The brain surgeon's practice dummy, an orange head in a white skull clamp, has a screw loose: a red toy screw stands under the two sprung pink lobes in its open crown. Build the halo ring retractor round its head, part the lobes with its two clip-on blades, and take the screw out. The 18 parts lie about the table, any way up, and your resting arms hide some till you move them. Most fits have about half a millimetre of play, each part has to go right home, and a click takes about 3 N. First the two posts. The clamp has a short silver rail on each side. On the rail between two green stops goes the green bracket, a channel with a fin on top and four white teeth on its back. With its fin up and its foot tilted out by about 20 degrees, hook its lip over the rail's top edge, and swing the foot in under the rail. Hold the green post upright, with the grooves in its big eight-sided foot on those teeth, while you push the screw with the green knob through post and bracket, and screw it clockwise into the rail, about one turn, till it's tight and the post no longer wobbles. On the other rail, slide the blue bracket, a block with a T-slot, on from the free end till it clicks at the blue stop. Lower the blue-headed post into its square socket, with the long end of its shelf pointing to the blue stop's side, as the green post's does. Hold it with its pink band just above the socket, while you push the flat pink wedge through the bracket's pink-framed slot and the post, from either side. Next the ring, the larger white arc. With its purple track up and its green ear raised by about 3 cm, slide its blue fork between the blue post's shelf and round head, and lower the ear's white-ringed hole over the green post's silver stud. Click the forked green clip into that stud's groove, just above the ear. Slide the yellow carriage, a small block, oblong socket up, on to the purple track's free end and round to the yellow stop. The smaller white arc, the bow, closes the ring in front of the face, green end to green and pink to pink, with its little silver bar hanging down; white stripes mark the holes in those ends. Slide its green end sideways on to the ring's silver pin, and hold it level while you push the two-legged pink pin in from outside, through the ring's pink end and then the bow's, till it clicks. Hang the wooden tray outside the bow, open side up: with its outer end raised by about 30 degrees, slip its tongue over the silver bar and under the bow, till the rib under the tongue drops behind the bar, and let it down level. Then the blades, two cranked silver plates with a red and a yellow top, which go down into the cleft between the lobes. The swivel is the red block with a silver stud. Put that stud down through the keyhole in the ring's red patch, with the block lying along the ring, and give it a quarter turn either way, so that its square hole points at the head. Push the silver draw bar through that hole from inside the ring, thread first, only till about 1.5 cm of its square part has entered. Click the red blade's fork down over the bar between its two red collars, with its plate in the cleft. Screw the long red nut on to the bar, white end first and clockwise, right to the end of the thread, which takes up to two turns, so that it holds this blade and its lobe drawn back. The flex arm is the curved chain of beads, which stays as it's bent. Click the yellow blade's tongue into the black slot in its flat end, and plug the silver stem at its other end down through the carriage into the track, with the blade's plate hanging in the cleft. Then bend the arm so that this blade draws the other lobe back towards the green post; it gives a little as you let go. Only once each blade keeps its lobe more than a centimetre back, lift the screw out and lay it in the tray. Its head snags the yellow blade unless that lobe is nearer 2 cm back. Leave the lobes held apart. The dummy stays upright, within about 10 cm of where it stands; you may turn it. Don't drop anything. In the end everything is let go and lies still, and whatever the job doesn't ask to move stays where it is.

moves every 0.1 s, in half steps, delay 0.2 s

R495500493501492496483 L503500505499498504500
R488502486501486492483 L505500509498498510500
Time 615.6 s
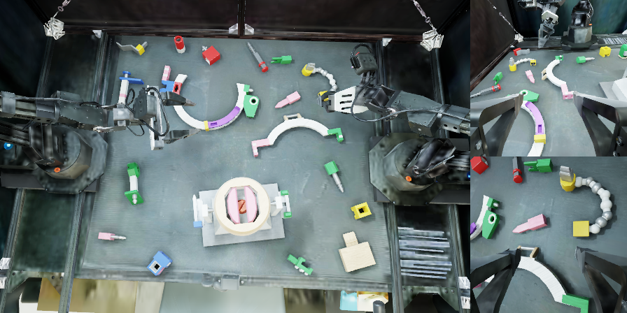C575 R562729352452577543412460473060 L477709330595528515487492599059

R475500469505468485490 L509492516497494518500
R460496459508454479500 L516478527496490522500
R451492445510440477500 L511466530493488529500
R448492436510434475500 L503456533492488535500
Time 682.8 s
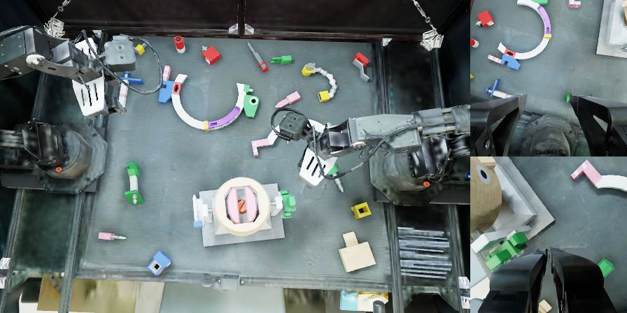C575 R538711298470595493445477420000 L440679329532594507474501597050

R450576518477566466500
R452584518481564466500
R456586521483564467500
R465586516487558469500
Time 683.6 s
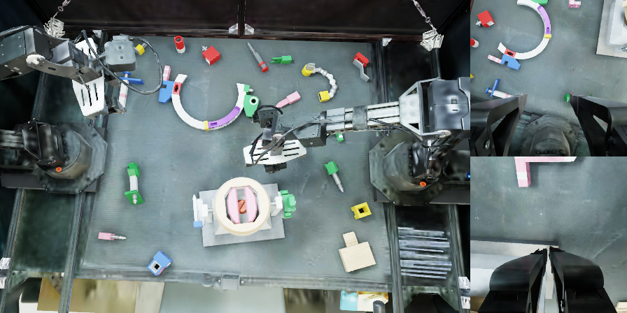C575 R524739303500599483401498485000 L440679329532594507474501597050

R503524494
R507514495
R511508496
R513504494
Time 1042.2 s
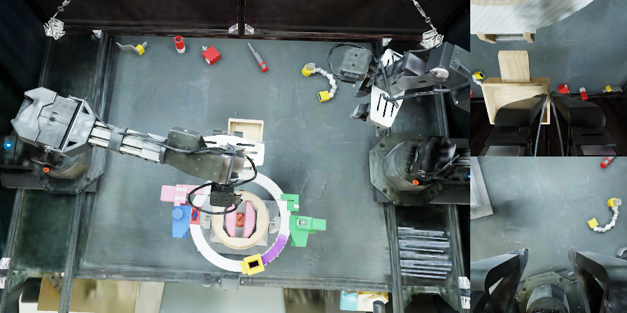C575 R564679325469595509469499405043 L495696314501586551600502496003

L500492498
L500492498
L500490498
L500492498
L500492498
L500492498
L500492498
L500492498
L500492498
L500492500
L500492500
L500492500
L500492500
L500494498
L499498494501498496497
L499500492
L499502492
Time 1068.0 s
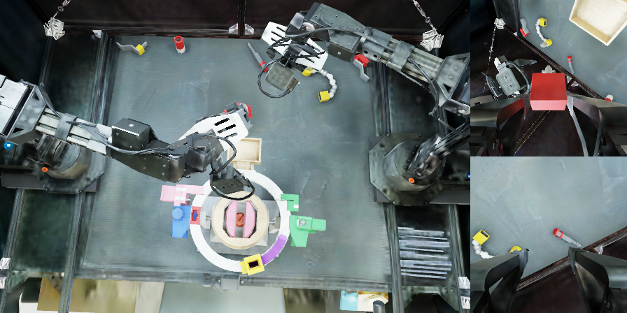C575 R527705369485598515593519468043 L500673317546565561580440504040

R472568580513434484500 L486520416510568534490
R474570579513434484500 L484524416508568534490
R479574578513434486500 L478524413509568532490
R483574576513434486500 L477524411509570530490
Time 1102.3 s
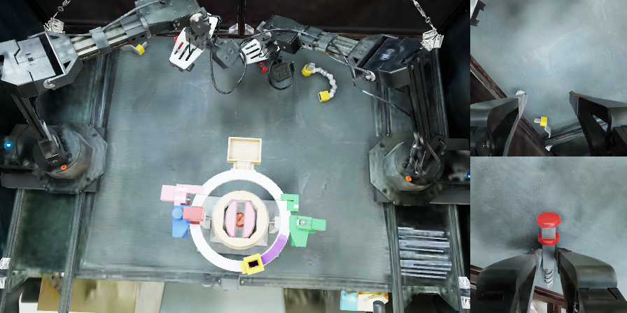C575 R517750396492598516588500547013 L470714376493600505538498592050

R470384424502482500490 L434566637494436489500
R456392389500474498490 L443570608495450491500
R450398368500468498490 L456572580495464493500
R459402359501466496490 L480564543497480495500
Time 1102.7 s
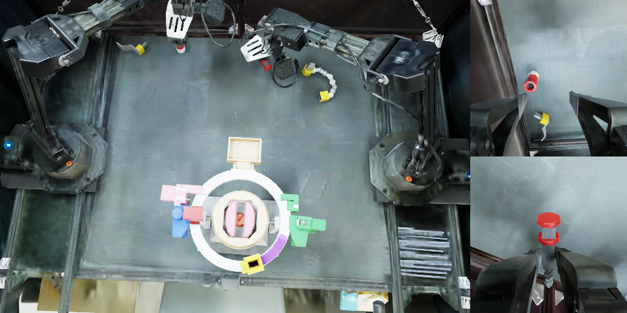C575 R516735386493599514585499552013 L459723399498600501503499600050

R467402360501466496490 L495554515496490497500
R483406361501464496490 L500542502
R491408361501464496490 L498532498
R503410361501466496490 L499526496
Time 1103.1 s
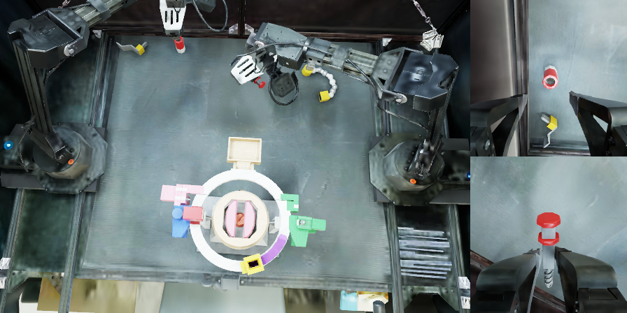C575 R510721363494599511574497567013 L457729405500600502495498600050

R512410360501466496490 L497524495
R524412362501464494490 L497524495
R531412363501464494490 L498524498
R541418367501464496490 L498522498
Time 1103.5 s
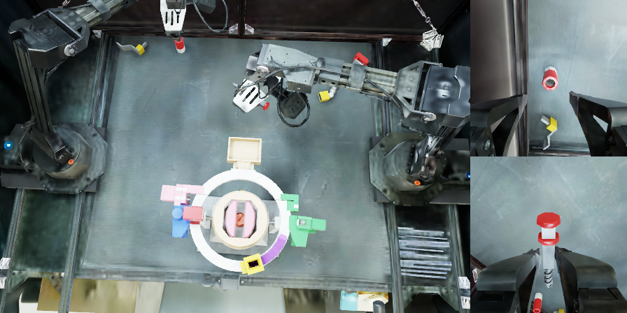C575 R512707339496599510560495580013 L457729405500600502495498600050

R547422370501464496490 L498522498
R524440370502462500490 L498522498
R498454370503462505490 L498522498
R464476364502464513490 L498522498
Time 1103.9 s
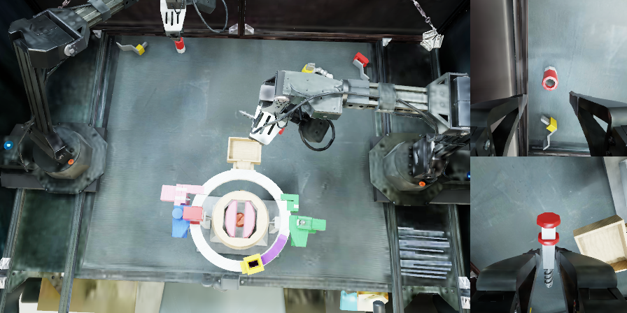C575 R519694318497600509543493590013 L457729405500600502495498600050

R441482360503466519490 L498518500
R432492354501468520490 L496512499
R434500349501468520490 L496506501
R448500355499470518490 L498504502
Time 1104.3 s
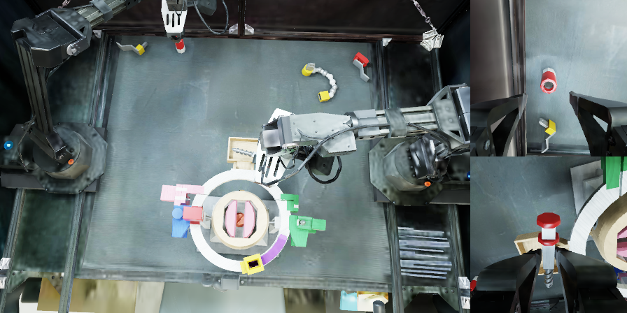C575 R513692298489599509527494596013 L458732404500600500494500600050

R459498361497472518490 L496504501
R471498394498480514490 L496504501
R479496421498486512490 L498504502
R485494455499492508490
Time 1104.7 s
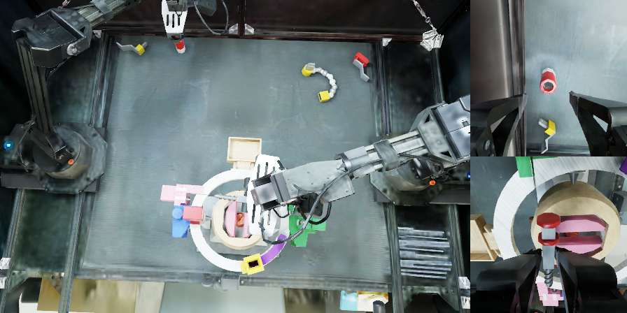C575 R506693273478597505510497599013 L458732404500600500494500600050

R490494478499496504490 L496502501
R494494489 L496502501
R493494491 L495502503
R494494489 L496502501
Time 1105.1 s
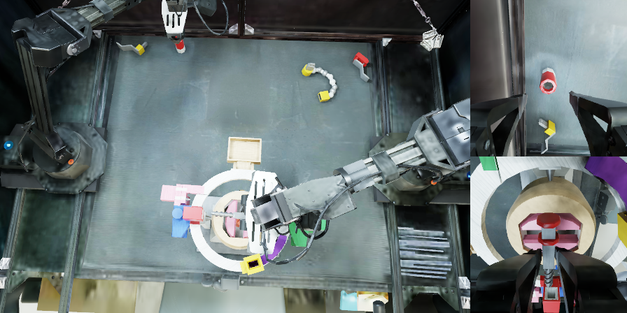C575 R505693268476597504508498600013 L457732404500600500494500600050

R493494491
R494492489
R493492491
R497496491 L497500504
R497496491
R497496491
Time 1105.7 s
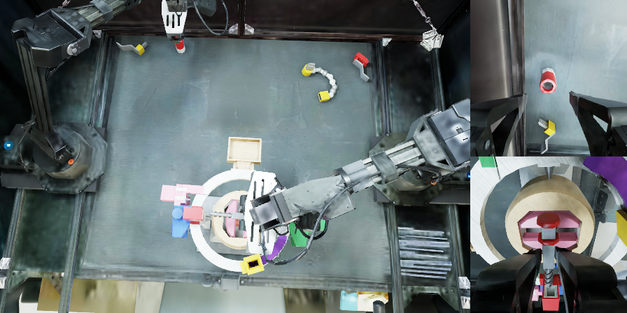C575 R504693268475597504508498600013 L457732404500600500494500600050

R497496491
R497496491
R497496491
R497496491
R499496492
R501498496
hold
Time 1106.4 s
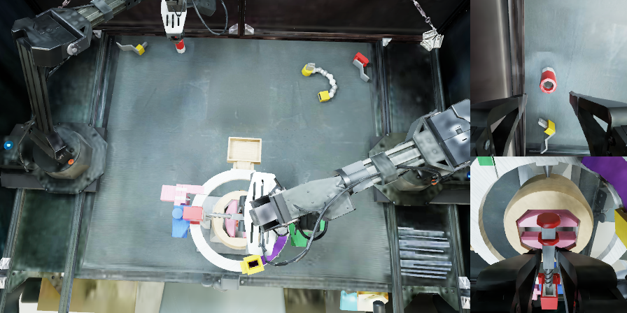C575 R504693267475597504507498600013 L457732404499600499494501600050

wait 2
R494500499
R490500500498498498490
R485500504
R483498507
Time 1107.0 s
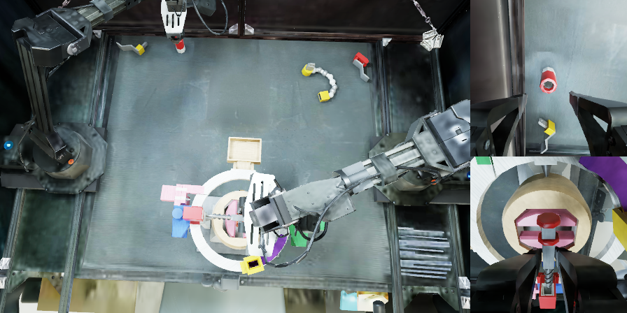C575 R503693267475597504507498600013 L457732404500600499494501600050

R480500511
R480498513
R484500511
R484498511
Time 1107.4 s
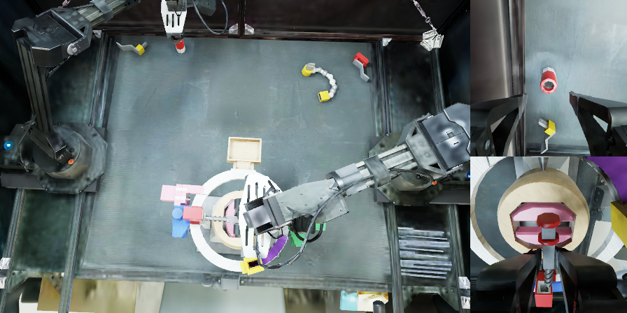C575 R501693266475597503506499600013 L457732404500600499494501600050

R482498509
R484498509
R484498511
R482498511
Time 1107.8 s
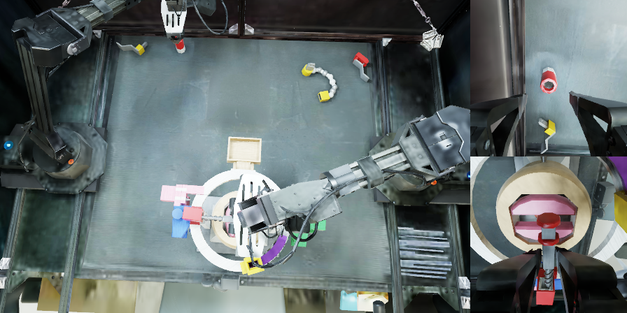C575 R499693267476597503506499600013 L457732404500600499494501600050

R484498511
R484498509
R482496509
R484496509
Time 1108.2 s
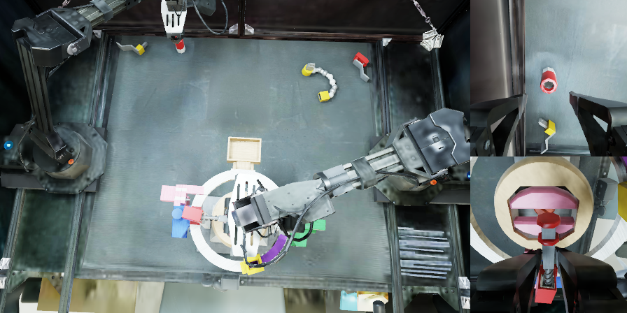C575 R496693267476597503506498600013 L457732404500600499494501600050

R484496511
R482494511
R484496511
R500500500500500500490
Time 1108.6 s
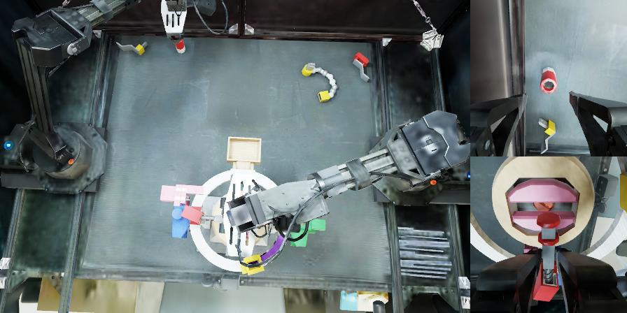C575 R495693267476597503506499600013 L457732404500600499494501600050

R500500500
R502500502
R501500504
R503498505
R505498505
R507496505
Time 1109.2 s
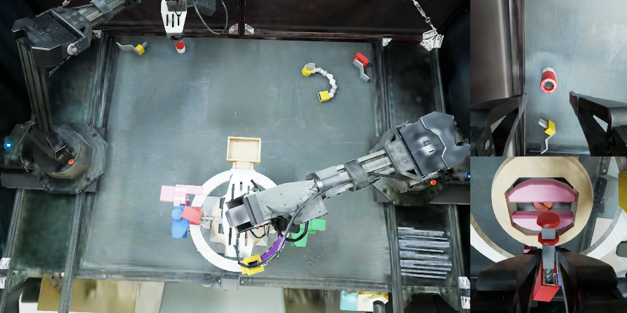C575 R495693266477597503507499600013 L457732404500600499494501600050

R508496503
R506494503
R506494503
R506494503
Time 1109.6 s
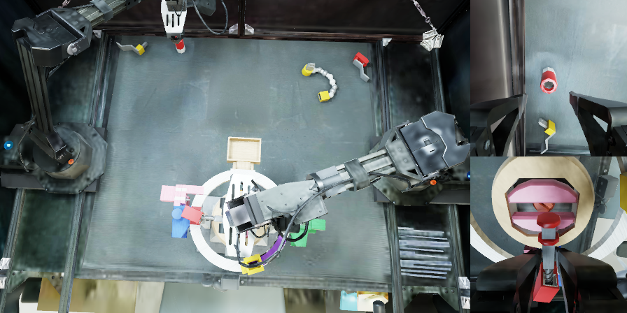C575 R495693267477597503507498600013 L457732404500600499494501600050

R507494505
R507492509
R506492511
R506490513
R506490515
R505488517500498502490
R505488517
R503486519
R503488519
R503486517
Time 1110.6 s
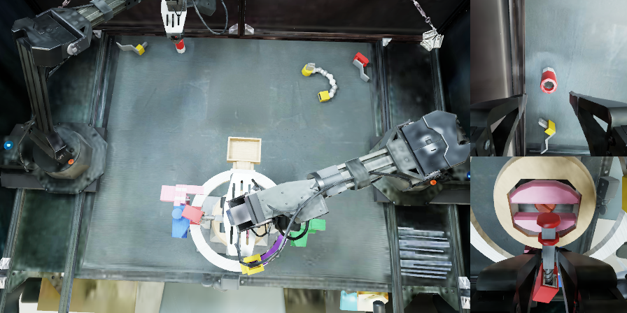C575 R495693267477597503505498600013 L457732404500600499494501600050

R503488517
R504488515
R504488515
R504488515
R504488515
R502490513
R501492506
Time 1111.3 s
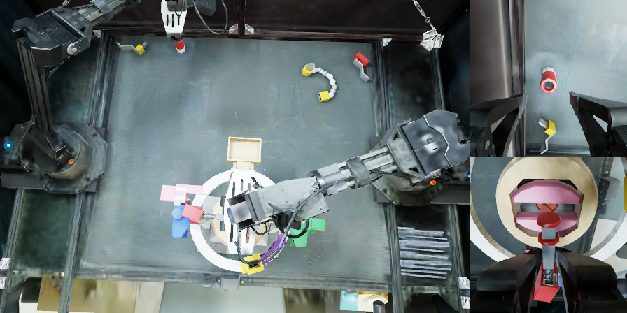C575 R495693268477597503505499600013 L457732404500600499494501600050

R501494504
R500494502
R502492502
R500494502
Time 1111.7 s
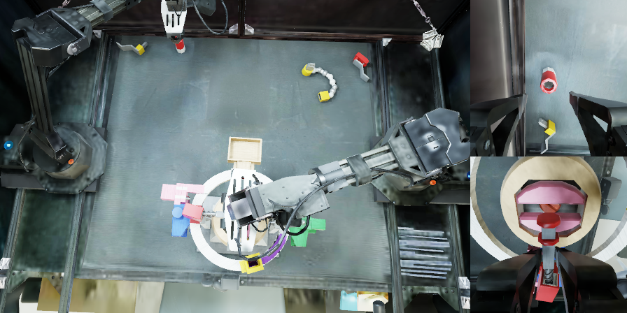C575 R495693269477597503505499600013 L457732404500600499494501600050

R500494502
R500492502
R500492502
R500492502
R500494500
R500500500
R500500500
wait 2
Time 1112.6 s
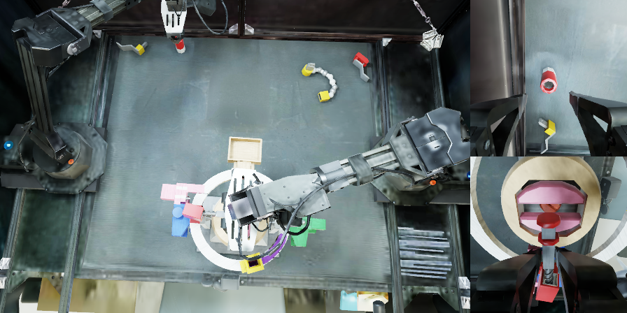C575 R496692269477597503505499600013 L457732404500600499494501600050

hold
R498498500
R498500498
R496502497
R494502497
R492502497
R489502496
R484504497
R482506497
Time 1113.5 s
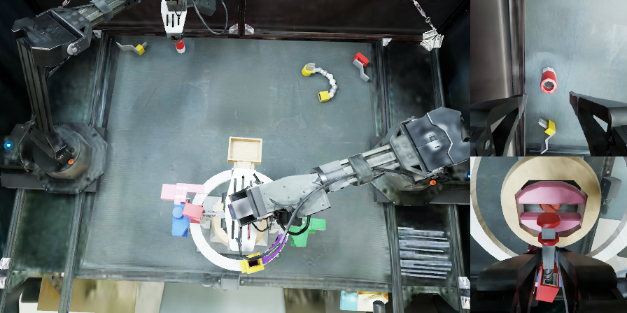C575 R495692269476597502505499600013 L457732404500600499494501600050

R480508499
R480508499
R478508498
R500500500
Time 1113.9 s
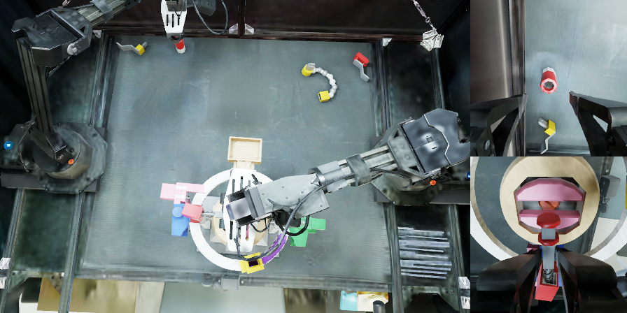C575 R495692269477597502505499600013 L457732404500600499494501600050

R500500500500500500490
hold
hold
hold
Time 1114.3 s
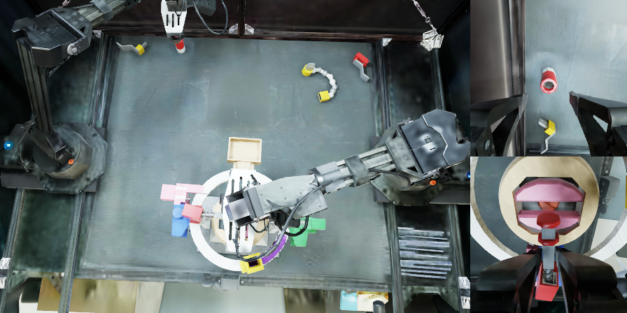C575 R495692269478597502505499600013 L457732404500600499494501600050

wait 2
R496500497
R496502499
R496506499
R494508499
R496508501
R496508501
R496508501
R496508501
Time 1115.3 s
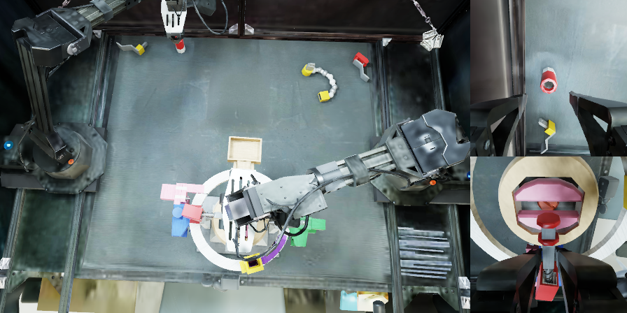C575 R495692268477597502505500600013 L457732404500600499494501600050

R496508501
R496508501
R496508501
R496508499
R496508501
R496508501
R498510502
R498512502
R500514502
R502514502
R502512502
R502512502
R502512502
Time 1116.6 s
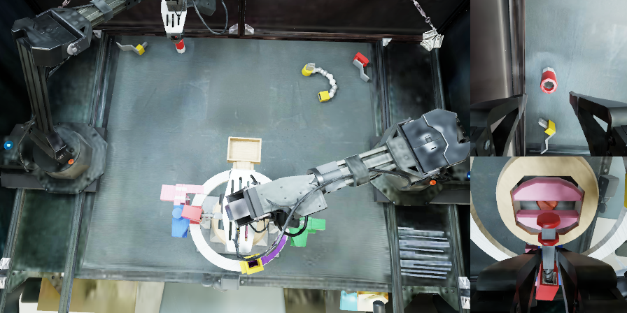C575 R494693268477597501505500600013 L457732404500600499494501600050

R502512502
R501510504
R502510502
R502512502
R501510504
R501512504
R502510502
R502510502
R501510504
R501512504
R502510502
R501510504
R502510502
R502510502
R502510502
R502510502
R501512504
R502512502 L508494489502508500500
R502510502 L518488479504516501500
R504512503 L539472450510534504500
R504510503 L560458423513550504500
R506510501 L575444395517566505500
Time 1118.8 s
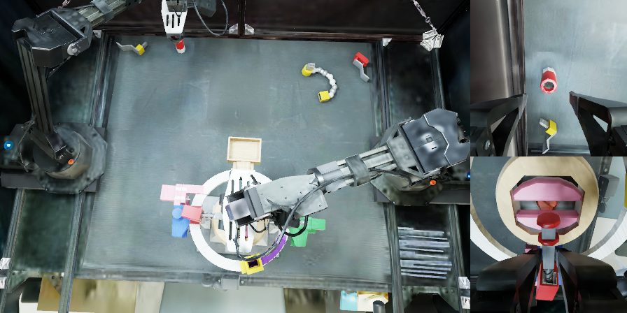C575 R494693268476597501505500600013 L458732404499600500498500600050

R508508501 L575438381522572504500
R508508499 L566436377524574504500
R508506499 L560438376524574504500
R509506497 L547442376522574504500
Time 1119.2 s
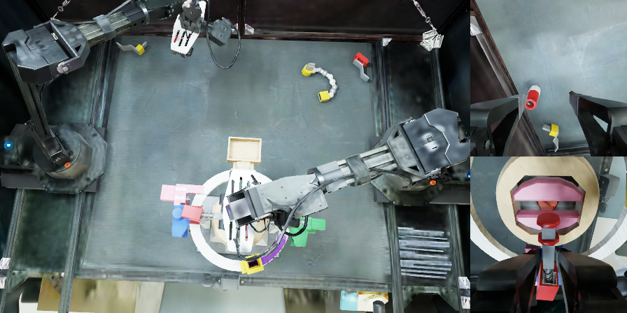C575 R494693268476597502505500600013 L471723384499599513540489591050

R509506497 L542446373521574506500
R511508498 L532446374524574504500
R509506497 L526448373524574504500
R511506498 L518448373524574502500
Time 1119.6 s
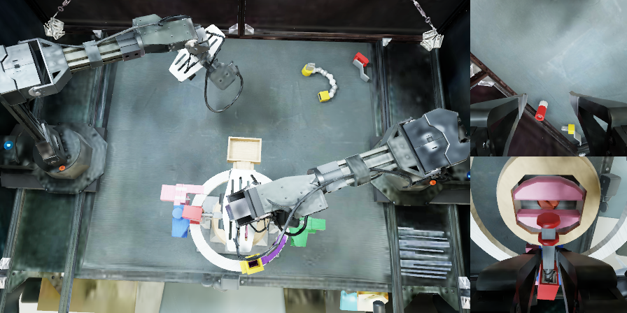C575 R494693268476597502505500600013 L478713364505597525575480563050

R511506498 L511452376526574502500
R511506498 L503456377526574500500
R511506498 L497458378526572500500
R511506498 L490460381526572500500
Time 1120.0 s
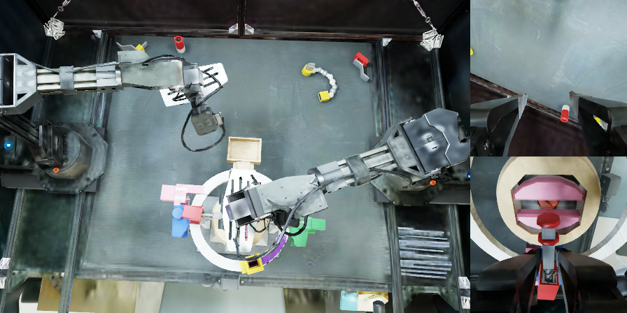C575 R494693268476597502505499600013 L480705345517593533593474526050

R508504499 L486462382527572498500
R506504499 L477464386527572498500
R505504497 L472466388529572497500
R503504496 L466468393529572497500
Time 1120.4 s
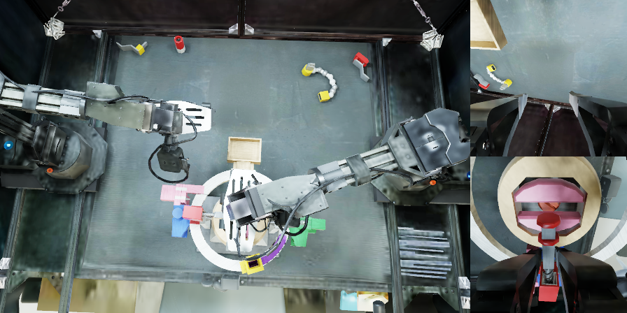C575 R495693269476597502506499600013 L479697325533587536594472480050

R502504498 L463472394531572495500
R503504496 L460476400532570493500
R503504496 L458480402530570491500
R503504496 L466488401530572491500
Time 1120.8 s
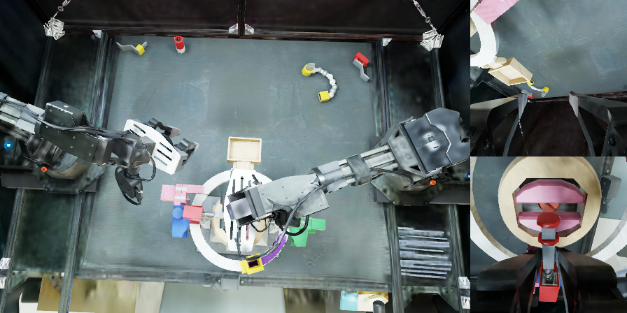C575 R495693269476597502506499600013 L473689308552580531575475439050

R501504496 L472494400530572491500
R501504496 L486502394530572491500
R501504496 L494508390530570491500
R500504498 L498518392530566491500
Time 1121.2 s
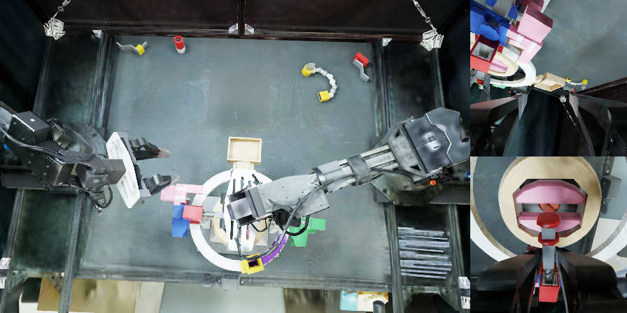C575 R495693269477597502506499600013 L467685291568571517540483410050

R500504498 L497522396528562491500
R501504496 L507532424521544494500
R501504496 L516540454514526498500
R500504498 L518540477510512502500
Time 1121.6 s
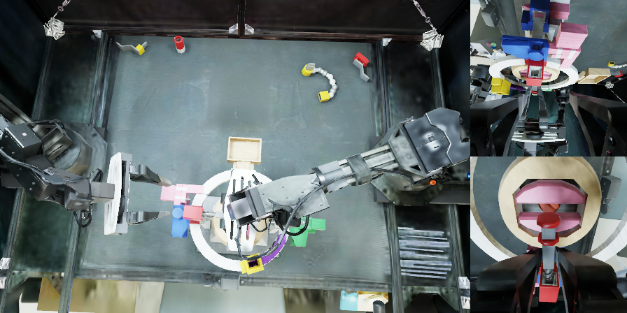C575 R495693269477597502506499600013 L467685273577564497500496400050

R500504498 L518538491508506503500
L513530498508502503500
L506526501506500503500
L502522502506500503500
